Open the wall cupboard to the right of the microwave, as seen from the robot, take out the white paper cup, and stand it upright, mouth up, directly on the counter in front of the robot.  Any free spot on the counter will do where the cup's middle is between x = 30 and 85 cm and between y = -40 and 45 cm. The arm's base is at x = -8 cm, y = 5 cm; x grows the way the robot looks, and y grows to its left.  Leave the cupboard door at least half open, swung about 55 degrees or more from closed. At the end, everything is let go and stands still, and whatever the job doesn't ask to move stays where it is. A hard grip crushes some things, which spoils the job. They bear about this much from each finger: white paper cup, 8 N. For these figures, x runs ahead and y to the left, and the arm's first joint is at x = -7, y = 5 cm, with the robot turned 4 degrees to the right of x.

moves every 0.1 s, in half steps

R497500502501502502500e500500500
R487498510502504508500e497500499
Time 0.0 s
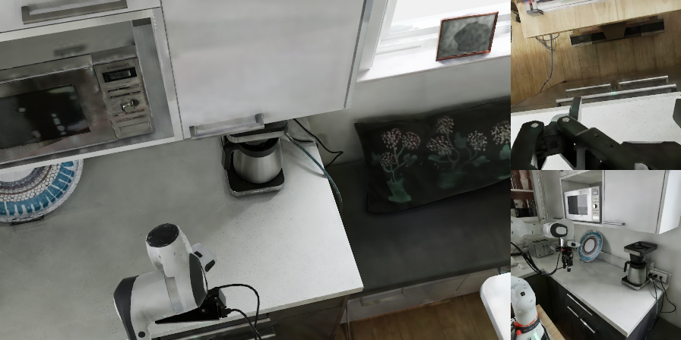C558 R467881379516597483401515496088e487809275

R471492522507508519500e493500500
R454484540513516532500e487500498
R442472559517524543500e481500500
R439456577522530552500e474500500
R439436596528536558500e471500502
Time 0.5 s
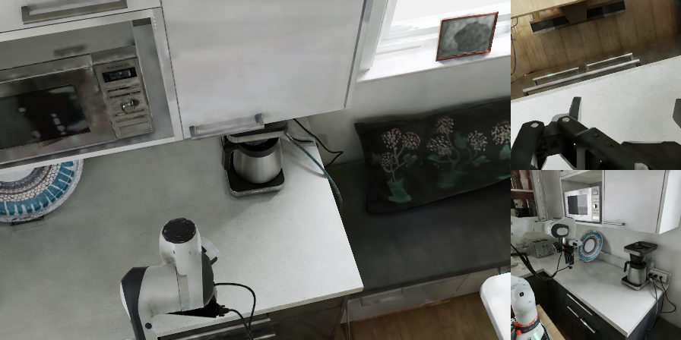C558 R457878387492599492401493508088e485809275

R445414613533542562500e468500501
R457392629537546564500e464500503
R478372640539550568500e464500506
R501354647542554568500e462500507
R531338650546558568500e463498509
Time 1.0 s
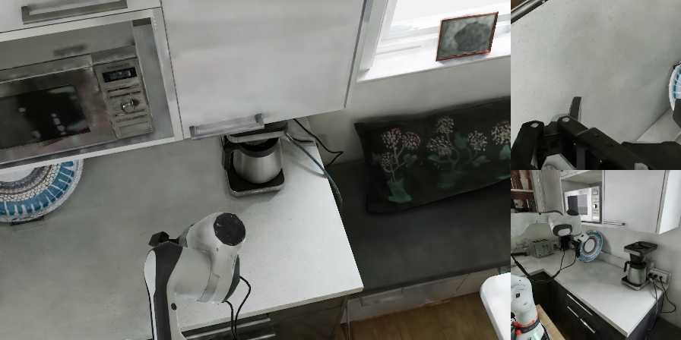C558 R450856412454585525420448529088e480809275

R561328646547560565500e462498511
R588326633546560563500e463498513
R611328617545560559500e464498515
R630336598543560556500e467498515
R641348581540558550500e469498514
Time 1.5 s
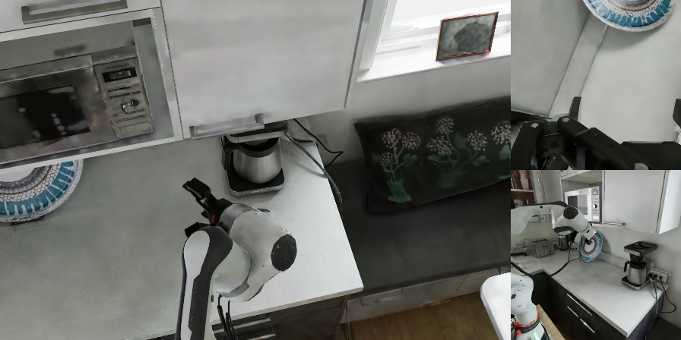C558 R465827434444553564458415533088e474809276

R640364560534552545500e473498514
R634382543530546538500e476498515
R618404529524540532500e481498514
R596426519520532525500e484498512
R567450513513522518500e487498510
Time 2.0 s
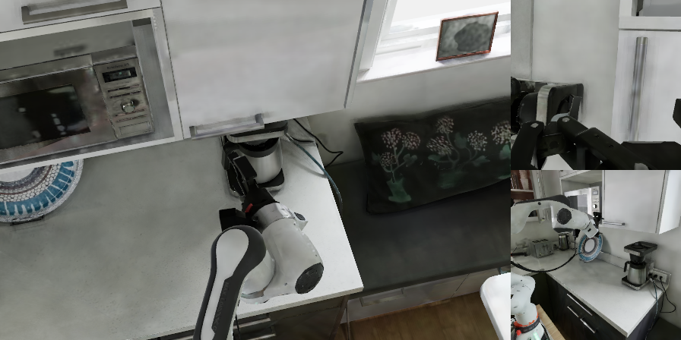C558 R489805442458524587491403523088e471809278

R540472508509512511500e492498510
R522484505506506506500
R513490506
R510492505
R510494505
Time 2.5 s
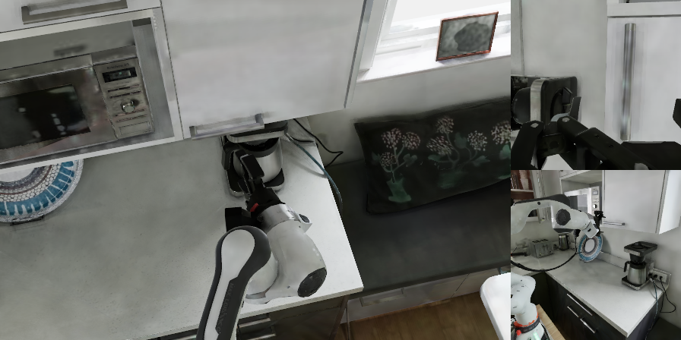C558 R492803442460521589495402521088e470809278

R510494505
R510496505
R506498506
R503498505
hold
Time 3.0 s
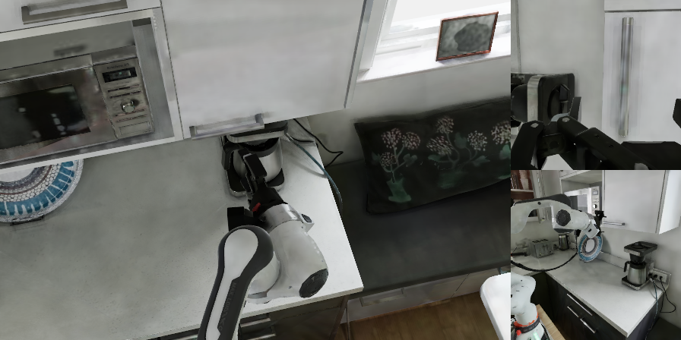C558 R493802443461520590495402520088e470809279

hold
hold
hold
hold
R485500525500500500460
R470498551500500500460
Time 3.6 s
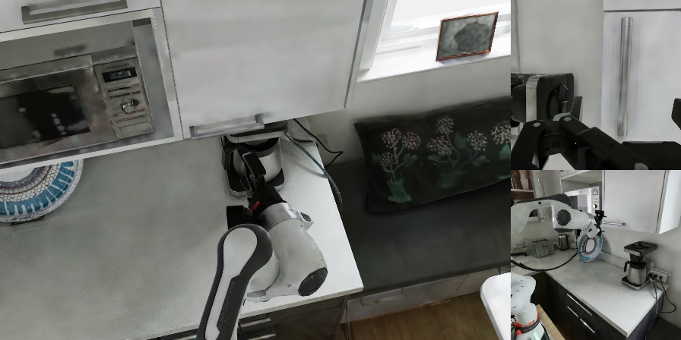C558 R492802444461520590495402520081e470809280

R469498556500500500460
R466500570497500499469
R465498577498500501479
R466498579500500500488
R467498576
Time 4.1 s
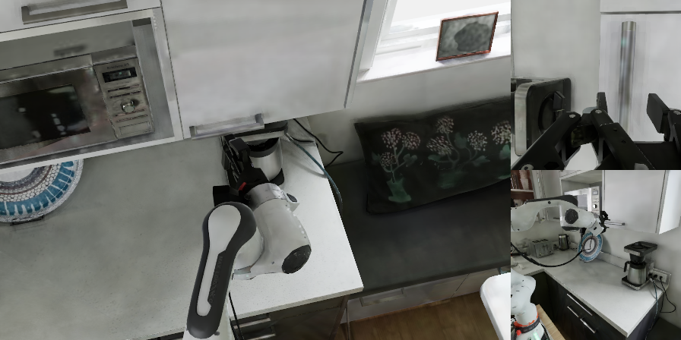C558 R486803456462521590495402520045e471806289

R473500563
R479500550
R484498535
R487496524
R488496512501498502460
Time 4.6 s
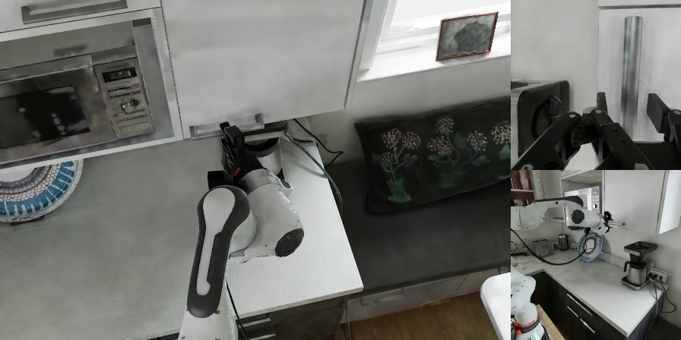C558 R483804464462521590495402521044e474804296

R490494506501498502460
R491496501501498502460
R490496499500498500467
R490496499500498500476
R490500499500498500484
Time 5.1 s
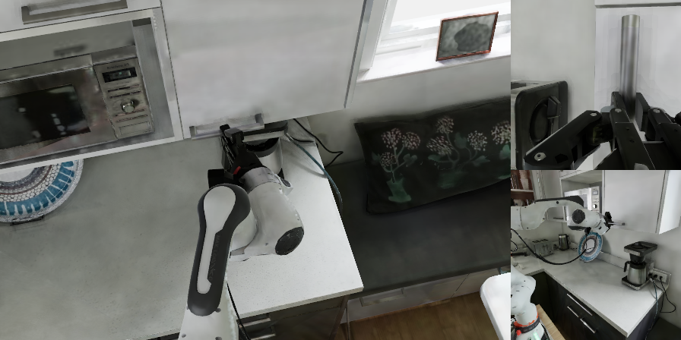C558 R483803465461521590496402521016e474804296

R490500499500498500484
R490500499500498500484
R490500499
R490500499
R490500499
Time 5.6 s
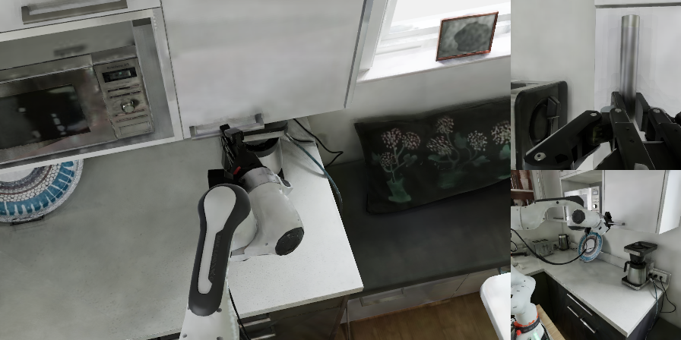C558 R483803465461520590496402520016e474804296

R490500499
R494500487499496498490
R499500475501492497490
R510500447501486497490
R520500422501480497490
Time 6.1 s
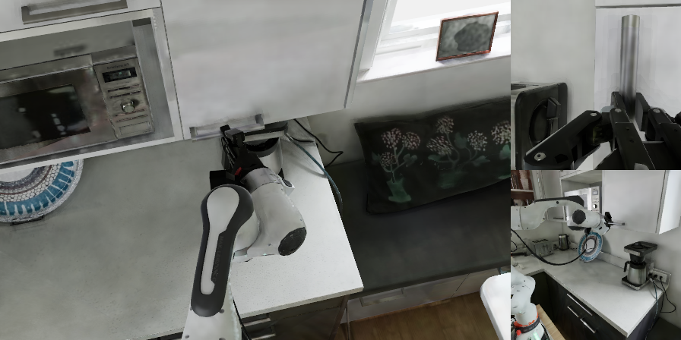C558 R484803464459520589495402520016e475804295

R533500400501476495490
R543500387501476495490
R545500390501480495490
R555500391503482493490
R561500393503482493490
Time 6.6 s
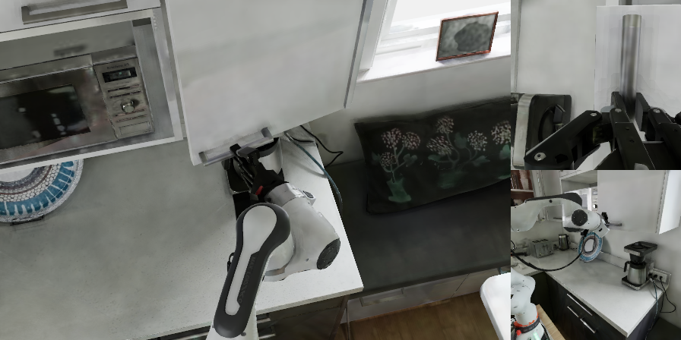C558 R490803450446521581491402519016e476805289

R559500401504484495490
R567500403504482495490
R573500404504482495490
R571500412504484495490
R577500415503482493490
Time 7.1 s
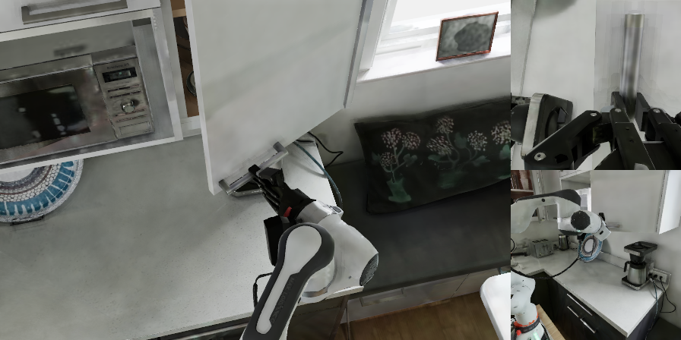C558 R499803437437520575488402515016e479806286

R582500419501482495490
R577500427501482495490
R582500431501480495490
R587500435501478495490
R585500439501480495490
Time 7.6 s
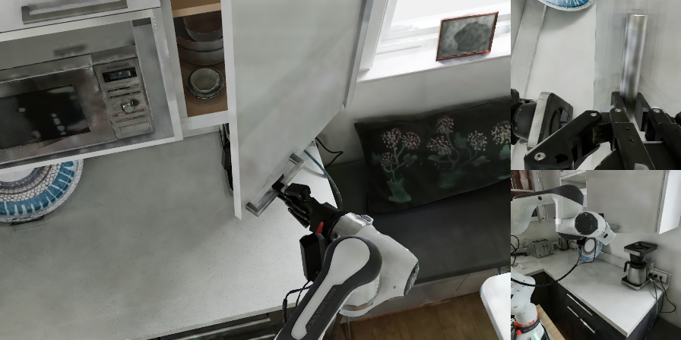C558 R513803426428519567485402511016e485805290

R592500444501480495490
R598500445501480495490
R596500451501480495490
R603500454501480495490
R606500459501478495490
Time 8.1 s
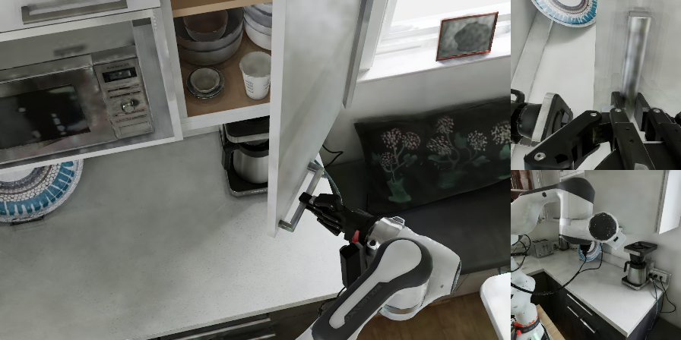C558 R528803418420519557482402507016e494804302

R602500464502480496490
R608500469502480496490
R611500474502480496490
R610500477502482496490
R593500483501488495490
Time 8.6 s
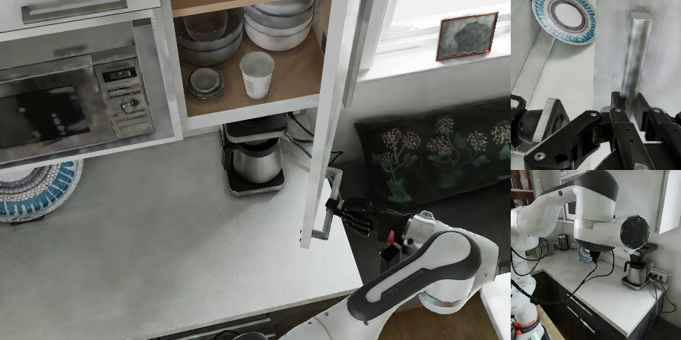C558 R540803415413517547482402503016e504807320

R586500487503492493490
R578500490503494493490
R575500492501496495490
R571500494501498495490
R565502495500498496490
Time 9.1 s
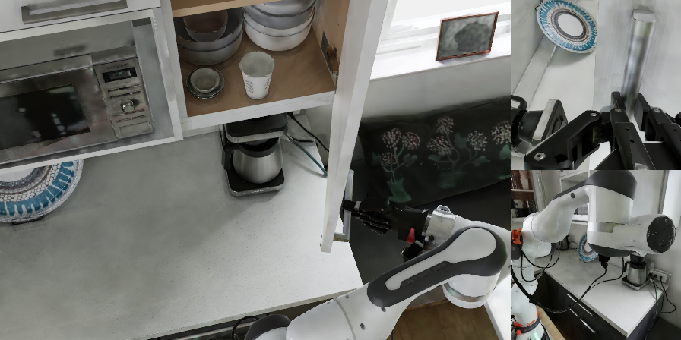C558 R549803414410518540481402500016e515813331

R561502496
R556502496499502498490
R556502496499502498490
R555502497
R552502497499502498490
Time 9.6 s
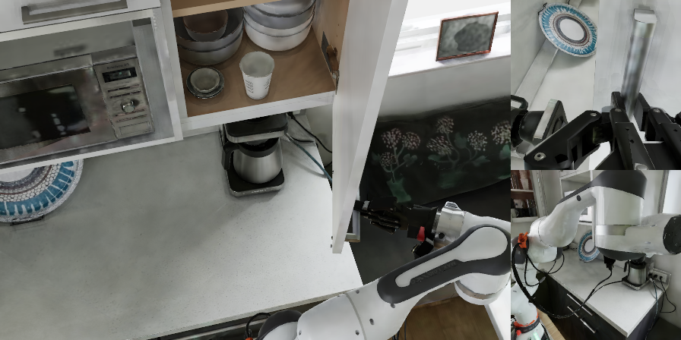C558 R553803414409518537480402499016e521817335

R546502498
R540502497
R536502497499506498490
R533502496499508498490
R531502497500508500490
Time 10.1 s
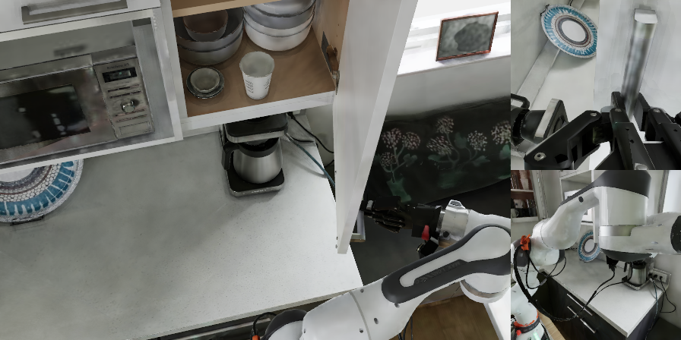C558 R555803414409519536479402498016e524820336

R528502497498508501490
R524502497498506501490
R518502496
R514502496
R509502495
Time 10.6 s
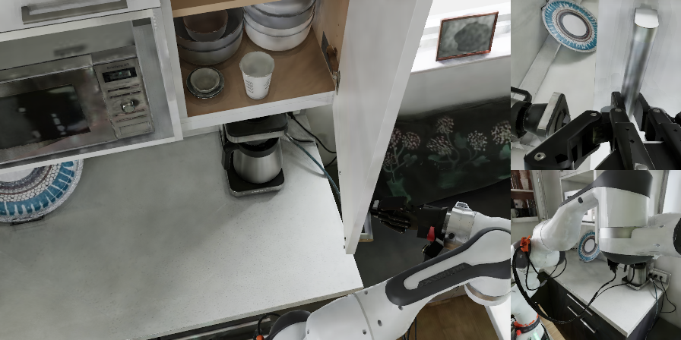C558 R558803414410519538479402499016e526821336

R503502493
R499502494
R499502494
R499502494
R499502494
R498502492
R498502492
R498502492
R498502492
R498502492
R498502492498498501534
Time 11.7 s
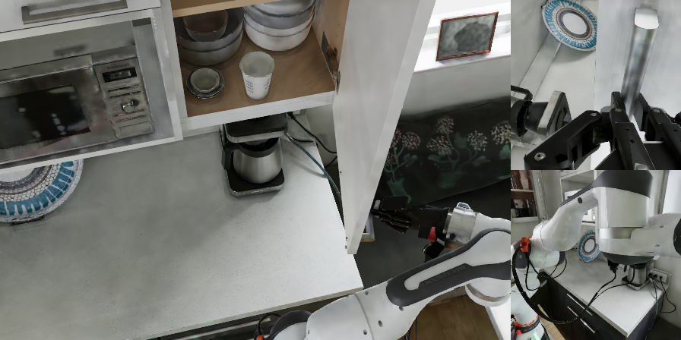C558 R559803415410519539479402499016e526821336

R498502492498498501534
R498502492498498501534
R492498495500498500526
R487492498502498499517
R487490501502498499508
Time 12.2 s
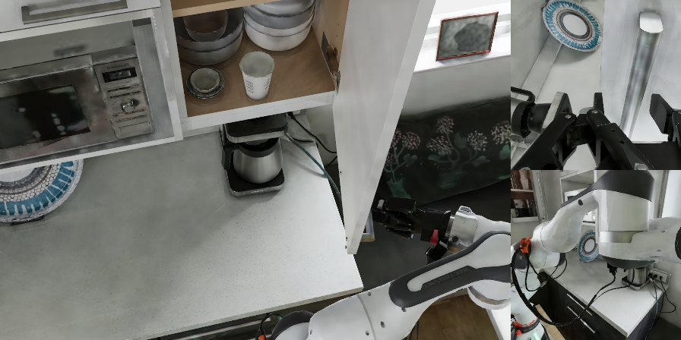C558 R560804413410519539480402501050e527821335

R487490501
R488492503
R490492504
R496496500
hold
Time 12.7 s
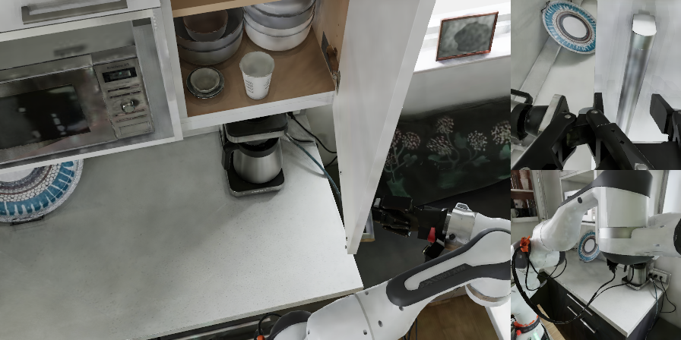C558 R558803414409519538479402500050e527821335

hold
hold
R531496493
R558490483
R563488480
R559522473495506499500
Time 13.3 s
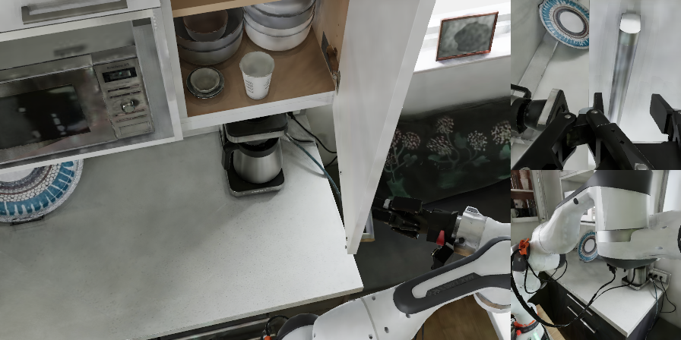C558 R564801411410518541481402500050e529823334

R547560469486510497500
R529562475486508497500
R504572476488510496500
R485576479489512497500
R469582479487516498500
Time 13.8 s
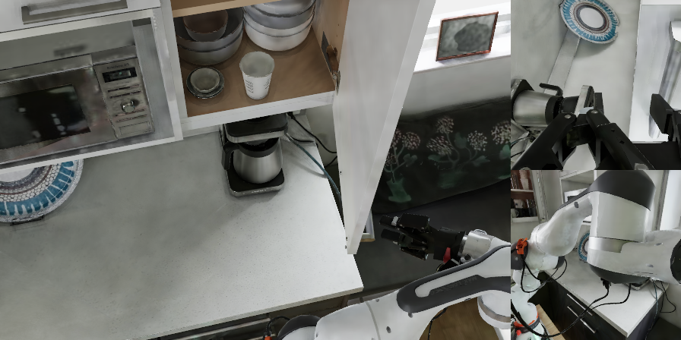C558 R569815407414526544478403514050e527821333

R468554487496514500500
R464554487497518502500
R464562487494520501500
R462576483491524501500
R466556486497518502500
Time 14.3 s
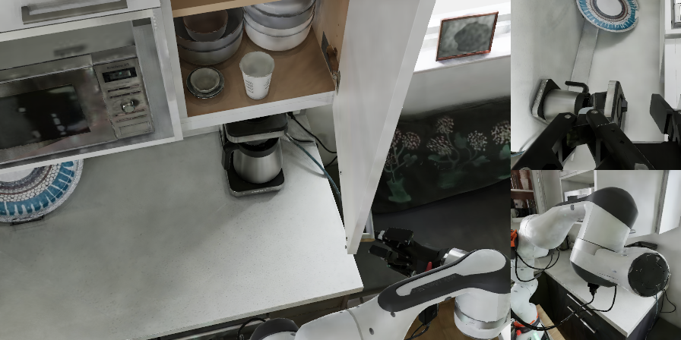C558 R564829405420532550479406527050e514812327

R453552489496522505500
R447554490491526505500
R442556493490528506500
R425544496487532513500
R411534500484536517500
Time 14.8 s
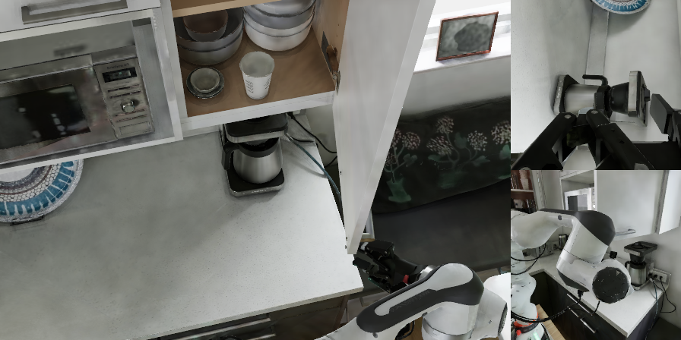C558 R556841404427536558485409538050e502806312

R421518501488532515500
R413502504489534516500
R411494508488536519500
R426490505490532518500
R424486506488534519537
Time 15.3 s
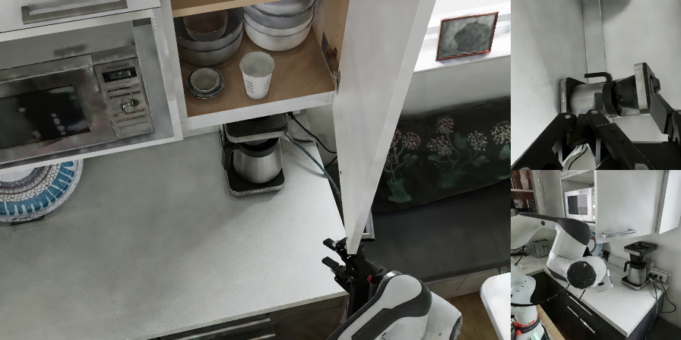C558 R540844408434535567501412547051e489805291

R425482508486538520537
R437480508488536519535
R432474511489538521526
R429470515491540524517
R440472513493536523508
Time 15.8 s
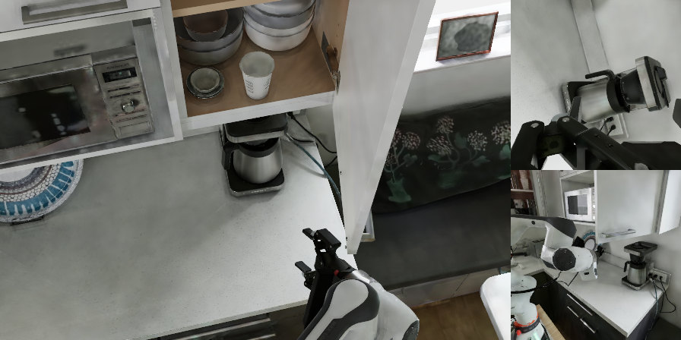C558 R526843411443537573516418554087e478808278

R438470517492538526500
R439466519491540527500
R452468518494536525500
R451460523493538527500
R453452531493540530500
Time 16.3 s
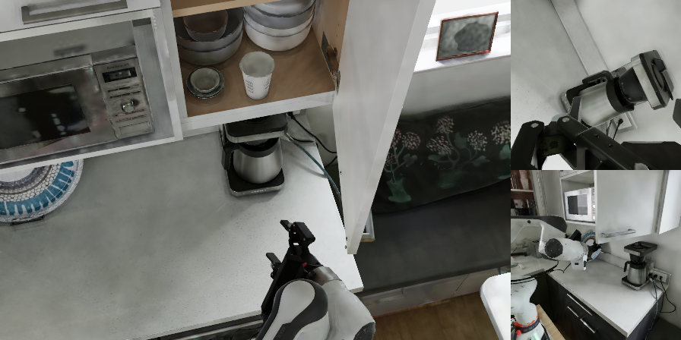C558 R511840416454537581537425555088e466814269

R467454527493534527500
R471444537494536532500
R475432548494538536500
R479416565494540544500
R481402577495540545500
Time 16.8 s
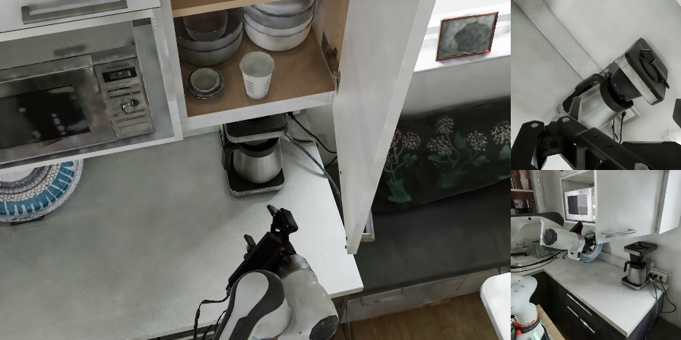C558 R502833423464536586557436551088e460818267

R497384591497538549500
R509372602498536550500
R523366615498534555500
R528398593500524542500
R533396600501524544500
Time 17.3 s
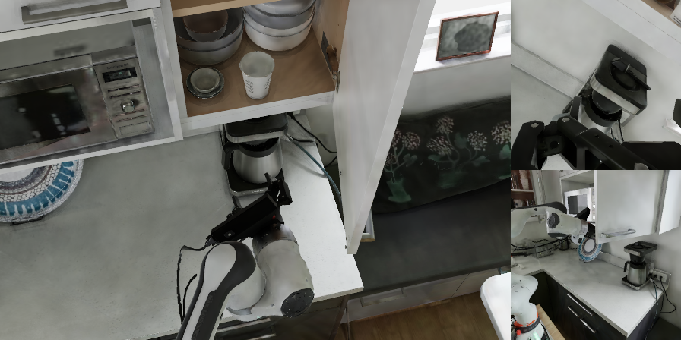C558 R498815436474531591580454538088e458814275

R537388606501526548500
R536370616502530553500
R530394594503522540500
R533392600502522541500
R538388604501524544500
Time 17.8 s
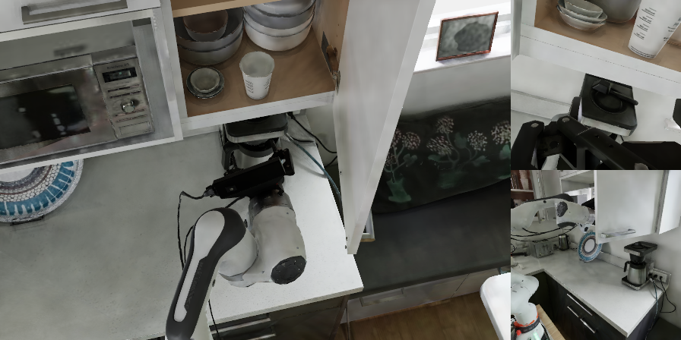C558 R500798452482526595594475525088e461809288

R539372614500530549500
R536398593501522539500
R538394596502522541500
R541422571504516533500
R538442551504512526500
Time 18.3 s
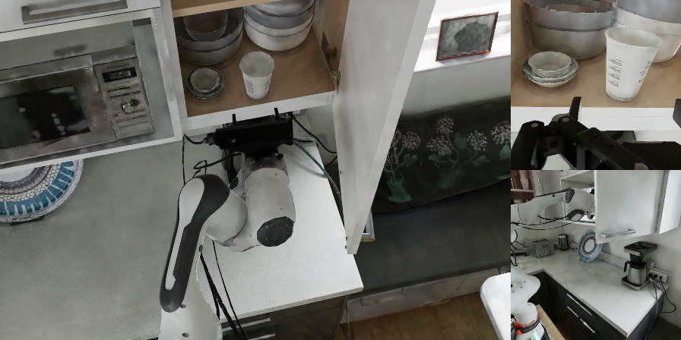C558 R501784465489525596599494513088e465806301

R534462533503506517500
R531472521503504512500
R530476515502504511500
R528478511504504510500
R523484511502502508500
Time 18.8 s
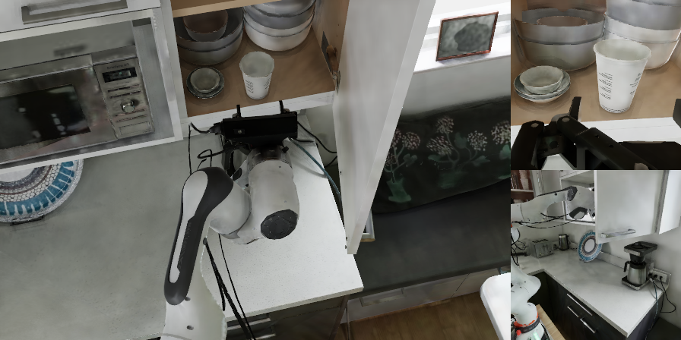C558 R503781467490523597599498511088e467805304

R515490509
R506496506
hold
R496500498
R495500496
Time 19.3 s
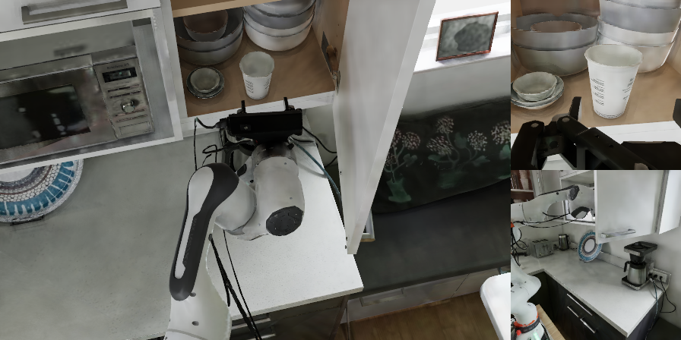C558 R506779469490522597599500510088e468805306

R495500496
R497502495
R497502495
R497502495
R497502495
R497502495
R498502497
R500504496
R501504497
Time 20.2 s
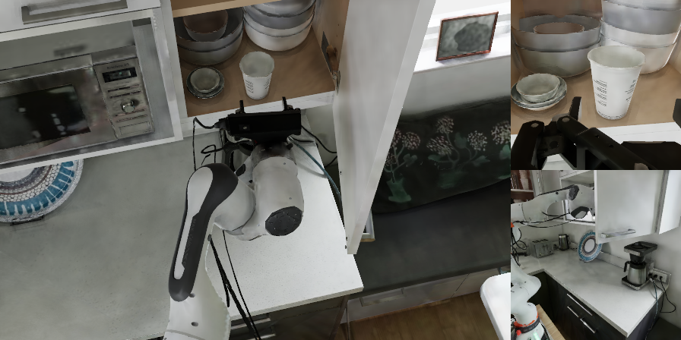C558 R505779469489522597599500511088e468805306

R502504496
R503504498
R503504498
R503504498
hold
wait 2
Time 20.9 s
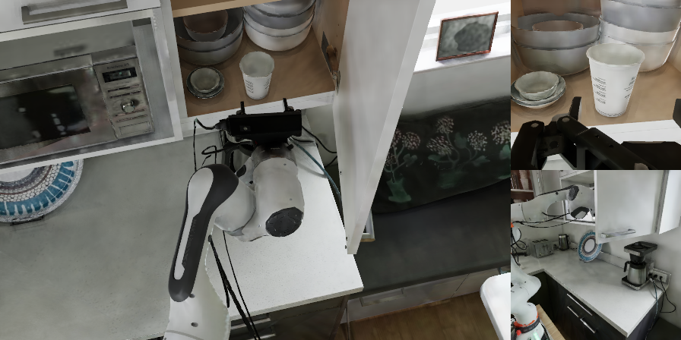C558 R505780469490523597599501510088e468805306

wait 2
R497506530
R493514558
R493514558
R499512578
R502506588
R506498579
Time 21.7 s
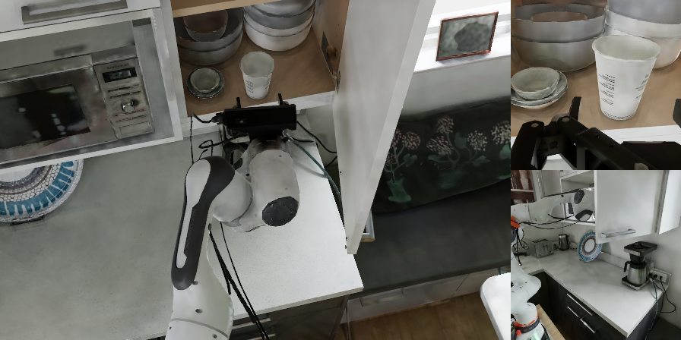C558 R503785477489524596599500512088e471804311

R504494580
R505488574
R502486569505504504500
R503484555505504504500
R501482548505504504500
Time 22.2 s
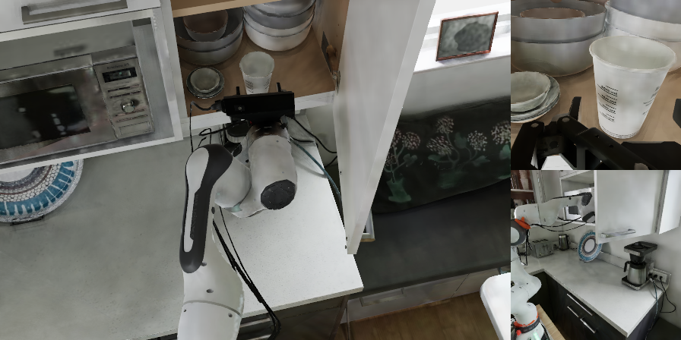C558 R502787485489525596599498512088e477804318

R503482543505504504500
R502482541505504504500
R501482539506502506500
R502482538506502506500
R502482538506502506500
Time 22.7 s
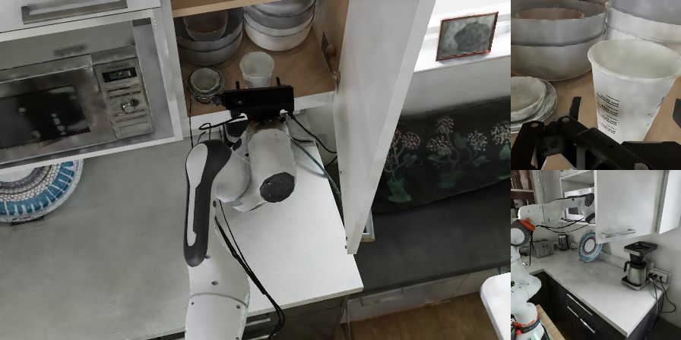C558 R502788490489525596599498512088e481805322

R502482538505504504500
R501482532505504504500
R501482525506504506500
R501480521506502506500
R500478516506502506500
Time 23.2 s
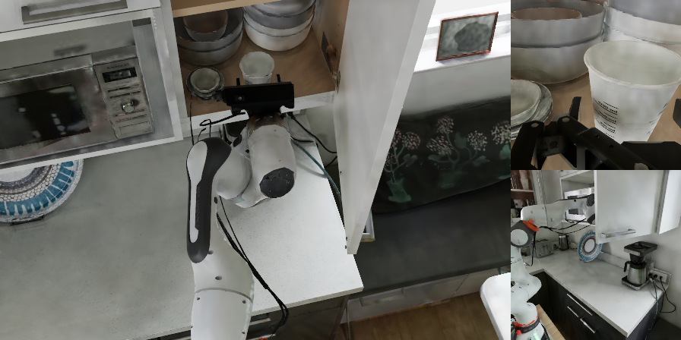C558 R503789493489525596599498511088e483805324

R500478516505502504500
R498480515505502504500
R499484514505502504500
R500490512
R501496506
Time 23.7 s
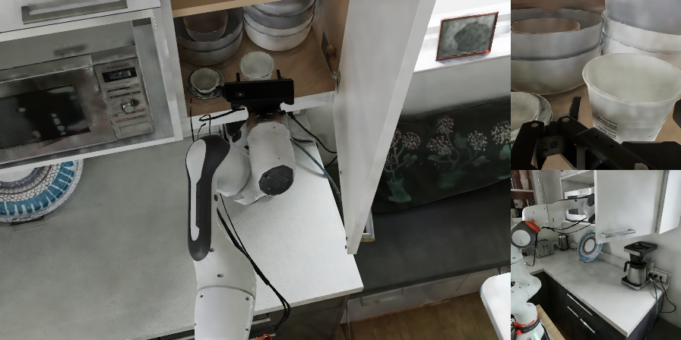C558 R502786494490523597599500511088e484805325

hold
hold
hold
R496500498
hold
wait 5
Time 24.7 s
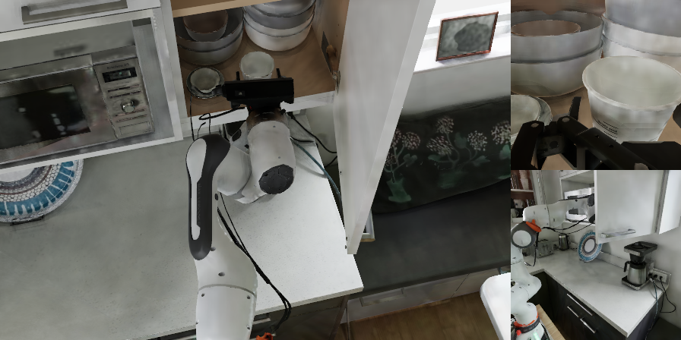C558 R502786495489522597599500511088e485805326

R501502497499502498484
R501502497499502498484
R501502497500500500486
R501504497
R502504499
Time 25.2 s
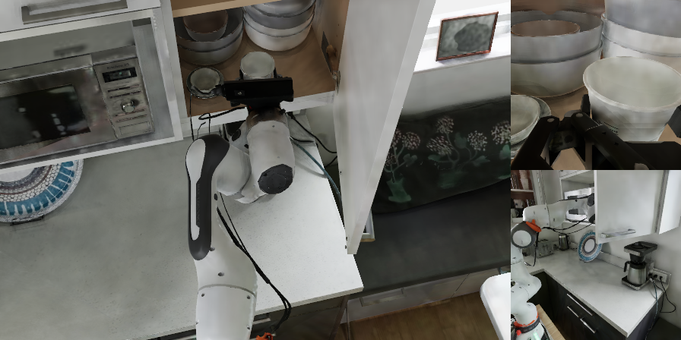C558 R502786495490522597599500510071e485805326

R501504497
R499504498
R499504498
hold
hold
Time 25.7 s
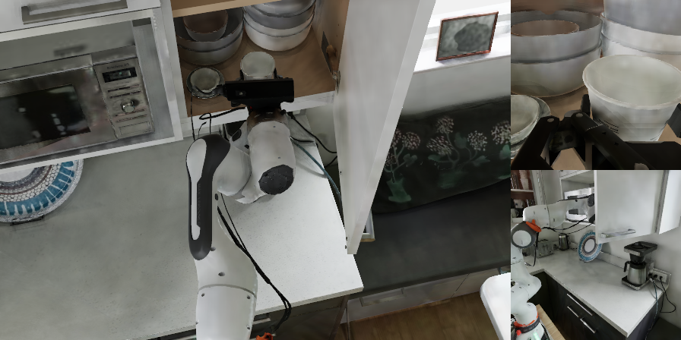C558 R502786495490522597599501510071e485805326

hold
R499488498
R499478498
R500464500
R501450502
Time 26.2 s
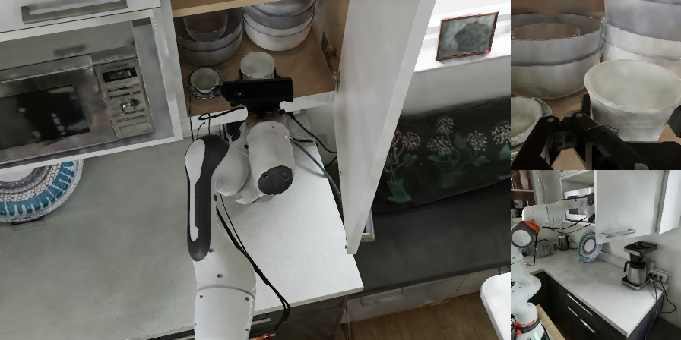C558 R502783494490521597599499510071e484805325

R502460503
R501472506
R502486508495500503500
R504494510495500503500
R504496510496498505500
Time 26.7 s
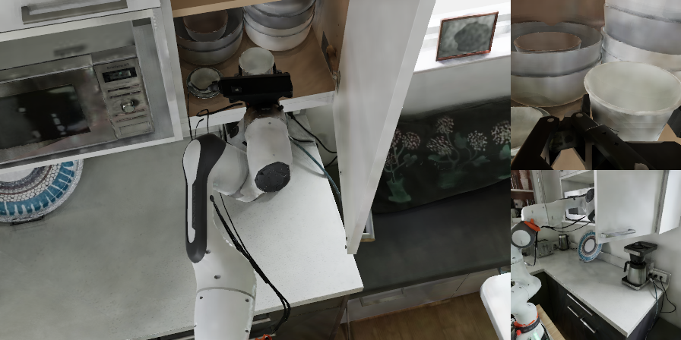C558 R502780493491521597600498510071e484805325

R504496510496498505500
R505494509
R505494509
R503496505
hold
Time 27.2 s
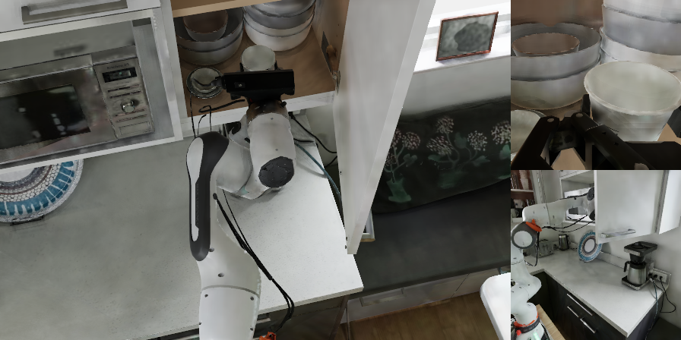C558 R503779495490523597599500510071e486806327

hold
hold
R496500498
hold
hold
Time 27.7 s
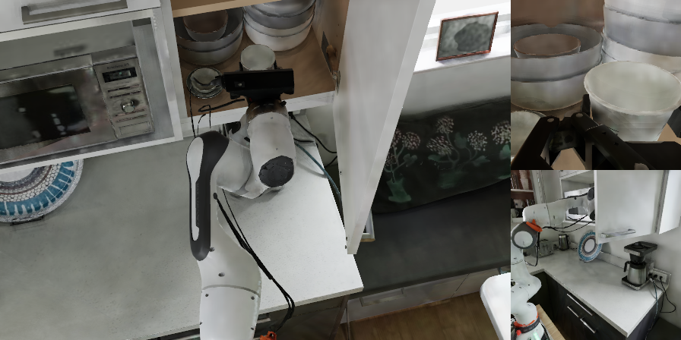C558 R502779495490523597599500511071e486806327

hold
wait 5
R502500468
R506498438
R507500428
R509502408
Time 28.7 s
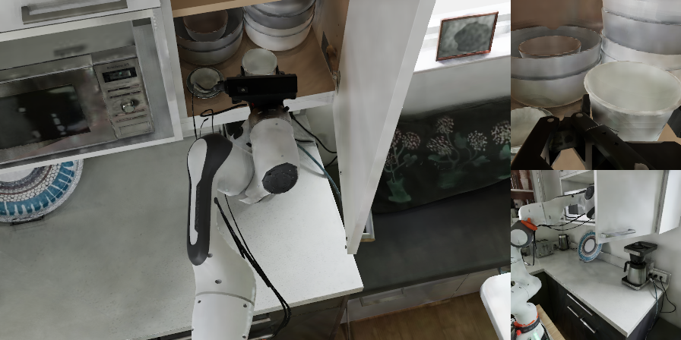C558 R503777489489522597599502511071e482805322

R508506399
R512510392
R511514388
R509516384
R506518384
